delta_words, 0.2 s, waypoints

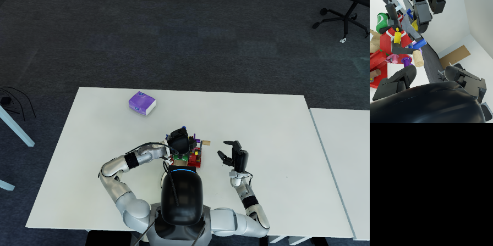R 188 857 459, -78 1 62, 33 -84 43, 44, tips -16 57 131, -17 111 128, -50 43 60. L 14 851 497, 8 61 79, 99 0 -10, 52, tips 11 52 126, 12 114 133, 45 40 55. Camera 1053, 2 83 56, 100 -3 0

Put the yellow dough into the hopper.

R right 0 tipaway 0 close 3t500499500i500501500m500500500 L down 1 tipright 1 open 24t500499500i500501500m500500500
